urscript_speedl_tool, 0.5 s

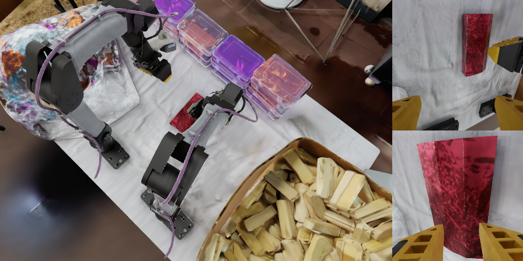R 2 836 284, -38 87 31, 66 49 -56, 32. L -122 728 384, 35 88 -31, 68 -47 -57, 70. Camera 893, 0 96 26, 100 0 0

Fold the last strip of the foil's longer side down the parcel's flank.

speedl(in_tool([0.000, 0.012, 0.022, 0.00, 0.01, 0.00]), a=5) # right
rq_move(165) # right
speedl(in_tool([0.003, 0.000, 0.001, 0.00, 0.02, -0.01]), a=5) # left
rq_move(62) # left
